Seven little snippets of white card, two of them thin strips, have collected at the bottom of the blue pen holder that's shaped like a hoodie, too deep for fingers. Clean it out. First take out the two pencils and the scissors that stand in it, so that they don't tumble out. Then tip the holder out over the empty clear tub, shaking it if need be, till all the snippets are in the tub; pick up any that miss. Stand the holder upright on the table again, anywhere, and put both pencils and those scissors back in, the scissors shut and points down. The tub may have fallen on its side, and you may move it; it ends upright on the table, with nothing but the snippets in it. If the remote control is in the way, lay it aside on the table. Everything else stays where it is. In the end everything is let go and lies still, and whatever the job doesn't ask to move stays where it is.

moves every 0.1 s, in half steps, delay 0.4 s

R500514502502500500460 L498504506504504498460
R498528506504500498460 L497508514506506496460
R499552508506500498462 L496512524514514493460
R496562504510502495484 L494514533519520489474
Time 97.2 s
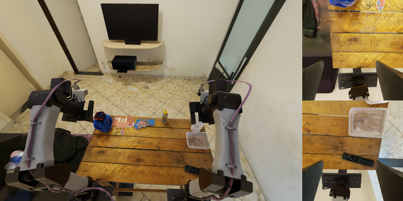C546 R564629337501589545600500499087 L414632344503589546600498497087

R492554499512502495491 L500512526519524487482
R492558499510502493500 L504506524521528484494
R494562504512502493500 L506502528525530484500
R496570504512502493500 L506502530527530484500
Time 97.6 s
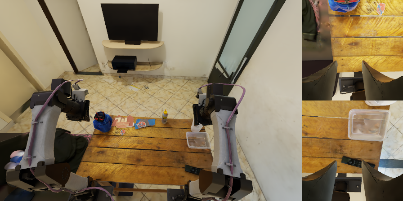C546 R564638340501589546600499499032 L412635348506587550600497494028

R496574504510502493500 L508504529527532484500
R496574504510502493500 L508504531527532484500
R494572506512502493500 L509504533529532484500
R496574504512502493500 L509506533527532482500
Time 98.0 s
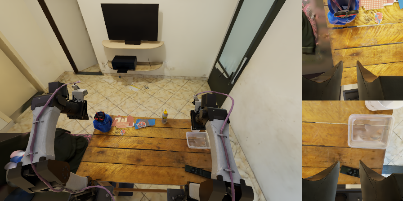C546 R563653342503586551600497499032 L410640355518580557598491482022

R496574504512504493500 L509510535525532482500
R496574506510504493500 L507514538525534482500
R496574506509504491500 L507518540525534480500
R496574506509504491500 L505520542527534480500
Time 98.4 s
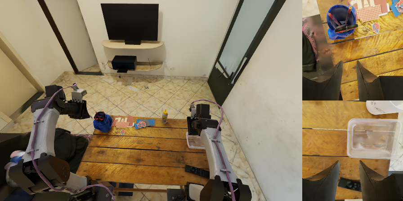C546 R562666344506583556600494499032 L409642360528572563595489471022

R498566504508504493500 L507514538527532480500
R500556502504502496500 L507516542528536478500
R500548502502502496500 L503516546532538478500
R500530500 L502520550534540475500
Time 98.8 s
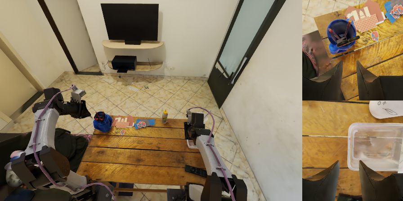C546 R562679346509579561600491497032 L407645367541562567590486458022

R498516498 L503516546534538477500
L505504536531532480500
L504490532531528484500
L500480532531524488500
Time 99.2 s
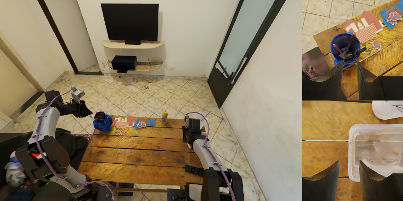C546 R562688346511578562599489496032 L406652376558549566580484442022

L496474532531522490500
L496472528529518490500
L496474522525516490500
L497472518521512492500
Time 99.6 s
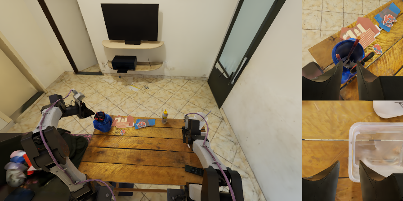C546 R562688346511577562599489496032 L406657379568540562572482433022

L495474518521512492500
L493476519521512492500
L493478519519510493500
L493478515518508495500
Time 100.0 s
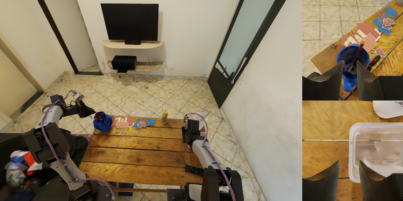C546 R561688346512577562599488496032 L406658382573533560567485427022

L495474510516506495500
L495470508514504495500
L497472508512504495500
L495474508512504495500
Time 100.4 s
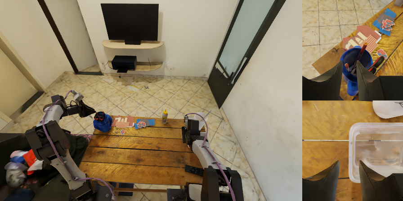C546 R561688346512577562599488496032 L406658384576530558564486424022

L495474508512504495500
L496480504510502497500
L498488502506502498500
L500494502
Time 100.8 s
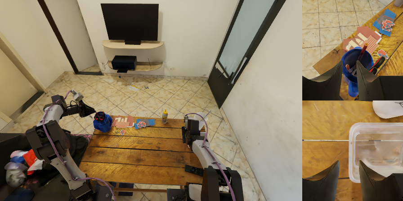C546 R561688346512577562599488496032 L406657385576528558563488423022

L500496502
hold
hold
hold
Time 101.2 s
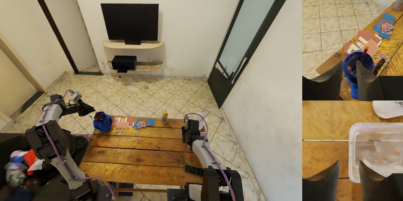C546 R561688346512577562599488496032 L405655385577524558562490422022

R502510504 L502512500
R505520508 L504522502
R507532508 L506534502
R507534508 L514544495492498495500
R506526504 L516542493487498493500
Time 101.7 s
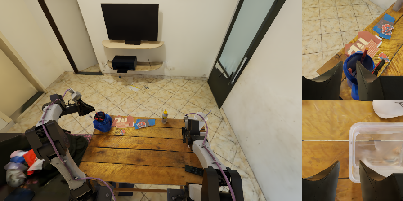C546 R562689347512577563599488496032 L405654386577524559562492422022

R506522504 L519536491485500493500
R506518504 L517530491490500495500
R504518504 L517534493490500497500
R504514502 L517534491490500495500
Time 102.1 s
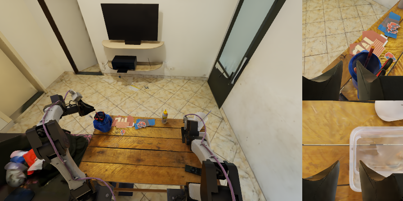C546 R562693349512577563599488496032 L404658387577523560562494422022

R506514504 L517530493490500497500
R506514504 L519532493490500497500
R506514502 L519530493490500497500
R506512500 L521528492490500497500
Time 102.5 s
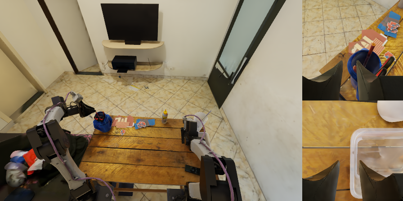C546 R562696349512577563599488496032 L404660387577523560563493422022

R506508502 L521526492490502497500
R508504499 L521522492490502497500
R508502499 L519520493490502497500
R508502499 L519520493490502497500
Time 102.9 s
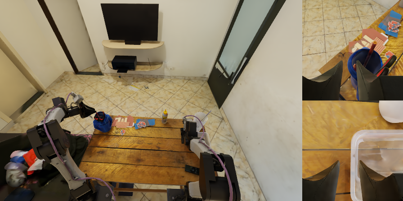C546 R562698350512577563599488496032 L404662387576523560563493423022

R508502499 L519520493492502497500
R508502499 L520520495492502499500
R506500498 L516520495492500499500
L508512497
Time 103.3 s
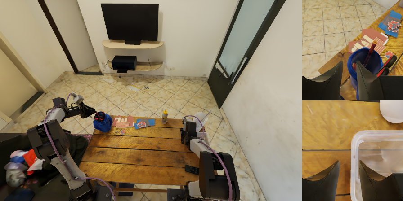C546 R562698350512577563599488496032 L405662387577523560563492423022

L500508498
hold
hold
hold
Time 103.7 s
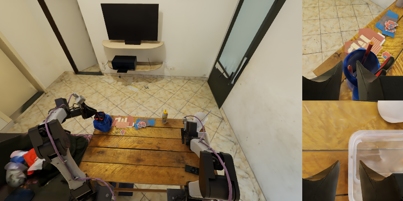C546 R563698350512577562599488496032 L407664386578523559562489422022

hold
L500496500
L500496500
L500496498
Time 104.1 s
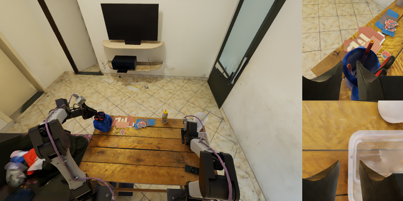C546 R563698350512577563599488496032 L407665386577524559563488423022

L500494498
L500494500
L500494500
L500494500
L500494500
L500494500
L500494500
L500496500
L500496500
L500496500
R500500502502502500468 L500496500502500500478
R500500502502502500468 L500496500502500500478
R500494500500500500486 L502490500502500500491
R500490502 L502486500
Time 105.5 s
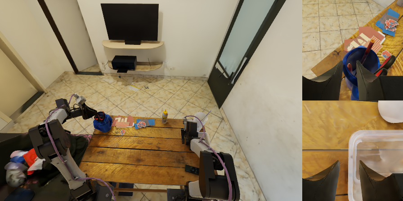C546 R563698350512577562599488496032 L407665386577525559563488423022

R500474502 L504464498
R500462506 L508444497
R501456512 L508418499
R502452522510502499499 L504396504506502502496
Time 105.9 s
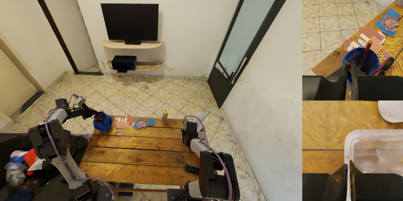C546 R563698350512578562599488496002 L407664386577524559563489423005

R502452526512502499499 L502398504508502503496
R502458526510502499499 L500402506510502503496
R502466524510502499499 L500404506508502503496
R500470524510500499499 L501404508508502503496
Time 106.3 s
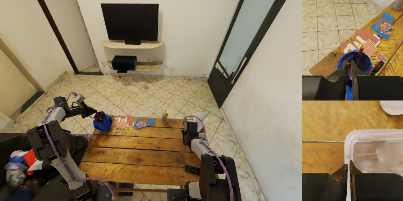C546 R563697347511580559599488497002 L408656384577525558563485423005

R500472524508500501499 L499432510510502503496
R500474524508500501499 L499450510508502503496
R500474524510500499499 L501458508
R501480518508500499499 L499452510
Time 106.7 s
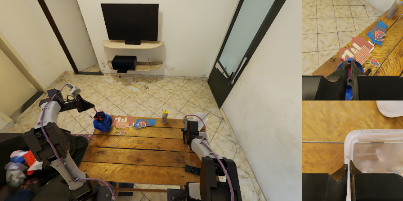C546 R563695347511579560599488497002 L409640384577525559563486423005

R501486512 L497464514
R501488510 L495484516
R500492506 L495496518
L495500518
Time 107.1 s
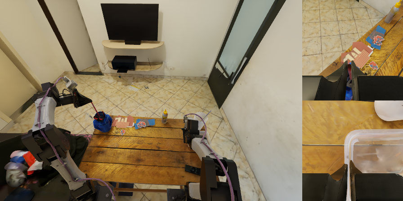C546 R563693349512578561599488497002 L409628383577524560563491423006

L495498516
L495498516
L495498516
L495502516
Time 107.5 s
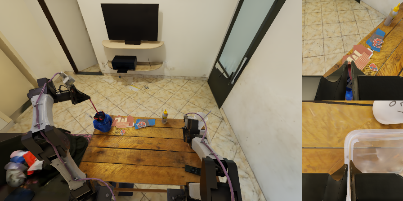C546 R563691350512577563599488496002 L409625383577524560563491423006

L495508516
L495512516
L495516516
L495516516
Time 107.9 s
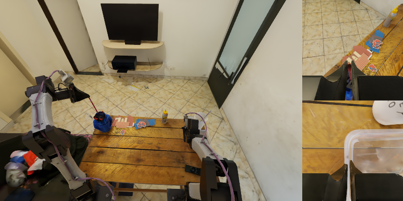C546 R563691350512577563599488496002 L409622383577524560563491423006

L495518516
L495518516
L497516512
L501506508
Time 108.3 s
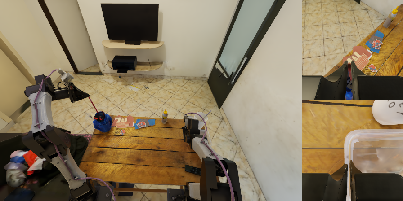C546 R563691350512577563599488496002 L409621383577524560563491423006

hold
L502494500
hold
hold
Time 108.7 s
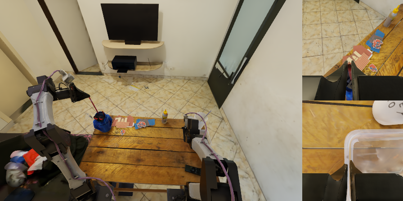C546 R563691350512577563599488496002 L408624385577524559563489423006

hold
hold
R486502499498506500499 L505486492
R474502498500512502499 L511474485
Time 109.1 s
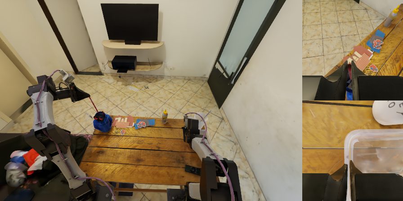C546 R563691350512577563599488496002 L409623385577524559562490422006

R452500498500522502499 L518450475
R435500495498530502499 L525432464
R437500493498534500499 L529426462502500502496
R438494499502542500499 L529446462496498504495
R434492503504548500499 L529468464491496509495
R438498503504546500499 L524486468487494511496
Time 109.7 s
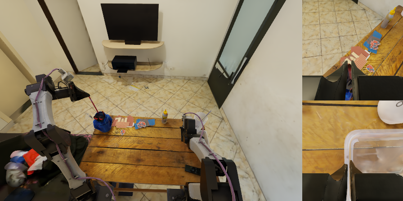C546 R555692350514578561599490491002 L411618382578524558562489422006

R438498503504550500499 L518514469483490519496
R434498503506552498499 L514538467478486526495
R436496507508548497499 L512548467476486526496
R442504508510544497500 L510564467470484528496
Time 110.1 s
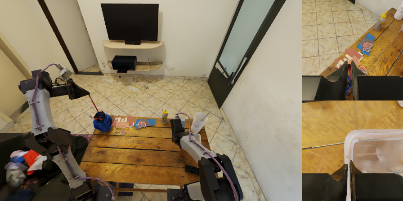C546 R543691348522579558597490476002 L416612377578526556561486422006

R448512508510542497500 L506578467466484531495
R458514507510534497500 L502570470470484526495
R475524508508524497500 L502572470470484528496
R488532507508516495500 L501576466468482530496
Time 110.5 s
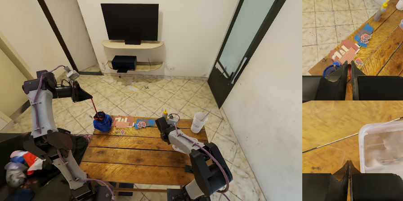C546 R530691348535579550589489456000 L420620373573542555565484426006

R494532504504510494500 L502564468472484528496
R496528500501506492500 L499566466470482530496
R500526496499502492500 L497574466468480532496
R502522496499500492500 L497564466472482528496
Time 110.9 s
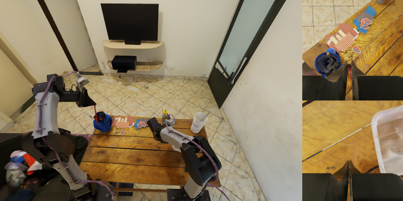C546 R526694348539579548584492446000 L422631370566556550569482430006

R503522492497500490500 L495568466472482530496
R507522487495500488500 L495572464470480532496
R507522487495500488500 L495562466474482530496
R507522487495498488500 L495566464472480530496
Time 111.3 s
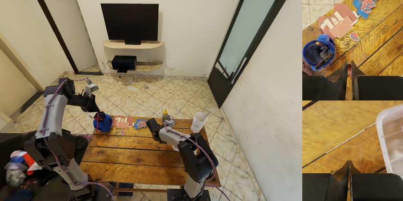C546 R525695350539578549582495443000 L425643367556572541574480436006

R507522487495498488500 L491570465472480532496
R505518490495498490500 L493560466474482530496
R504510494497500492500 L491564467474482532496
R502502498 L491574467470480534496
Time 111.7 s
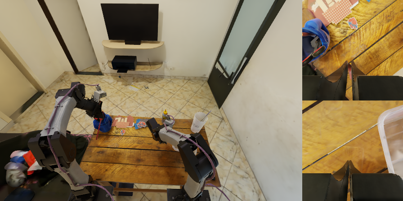C546 R525696350539578549582494443000 L427653364546582533578480441006

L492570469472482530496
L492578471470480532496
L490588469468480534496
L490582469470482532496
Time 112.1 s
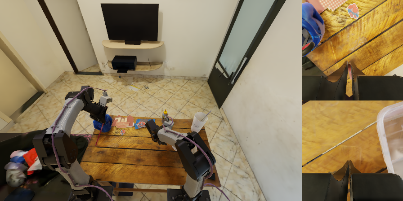C546 R525698349542577548582490444000 L430664359533592522583483447006

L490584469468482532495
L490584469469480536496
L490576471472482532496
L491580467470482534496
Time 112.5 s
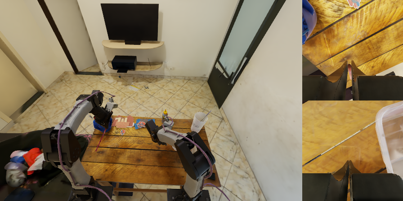C546 R526698349543577548582489444000 L432673355523597511586485452006

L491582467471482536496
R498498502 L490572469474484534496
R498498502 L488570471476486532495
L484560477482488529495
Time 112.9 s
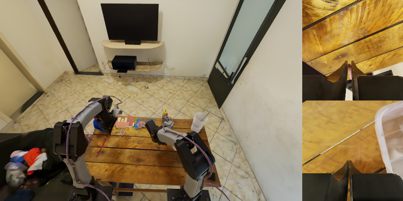C546 R526698348543577548582489444000 L434684352512599497590488458006

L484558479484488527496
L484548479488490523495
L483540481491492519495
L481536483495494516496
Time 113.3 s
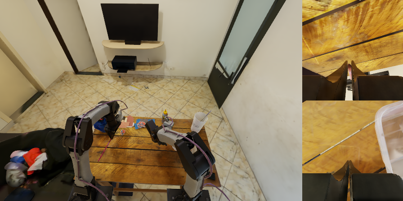C546 R526698348543577548582489444000 L436695349501598483593492463006

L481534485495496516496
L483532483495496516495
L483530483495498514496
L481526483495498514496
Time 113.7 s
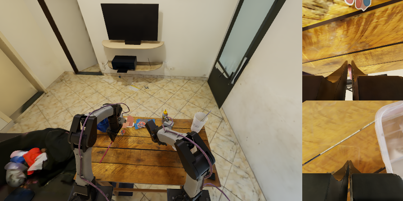C546 R526698348543577548582489444000 L436701348498598480594494466006

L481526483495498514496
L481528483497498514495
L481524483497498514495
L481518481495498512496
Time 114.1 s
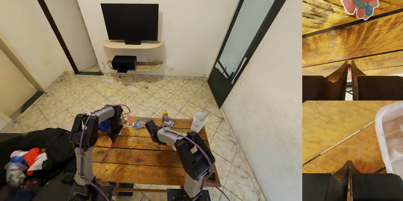C546 R526698348543577548582489444000 L437703348498598479594495466006

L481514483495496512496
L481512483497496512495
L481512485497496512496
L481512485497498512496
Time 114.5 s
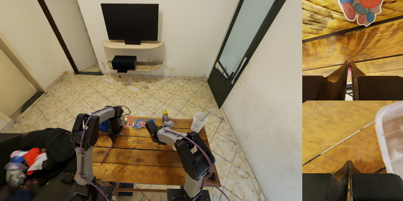C546 R526698349543577548582489444000 L437705348497598479594495466006

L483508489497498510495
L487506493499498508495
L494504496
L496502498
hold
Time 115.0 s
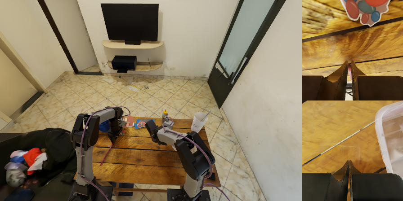C546 R526698349543577548582489444000 L435706346494597478594498467006

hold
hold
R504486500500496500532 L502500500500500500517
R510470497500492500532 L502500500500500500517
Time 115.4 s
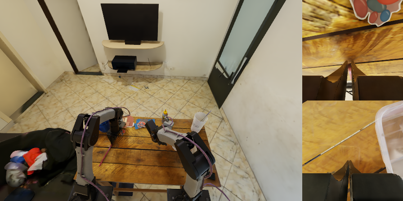C546 R526698349543577548582489444000 L434707346492597478594500467006

R520444495500482500522 L502500500500500500514
R529420492500476500500 L500498500
R533426487498476498500
R551458480494472494500 L502482502
R558486474491466493500 L502468504
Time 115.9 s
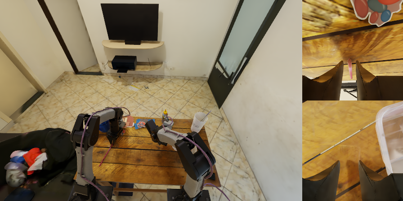C546 R525695349540577550584490447032 L434707346492597478595500467021

R558516470489468491500 L503446510508502495500
R548532470489472491500 L504426524519502493500
R530534476489480493500 L503412536535502487500
R522524476489488493500 L503402544549502482500
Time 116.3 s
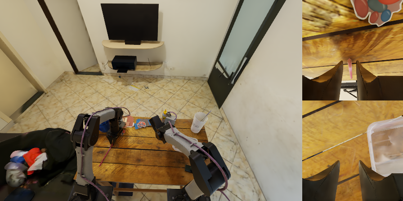C546 R530684348532576557590493457032 L434706345491597475595500467021

R515512485494494496500 L501404540555504480500
R513508489 L494414525551504480500
R513508489 L491424515547504478500
R513508489 L493426515546504476500
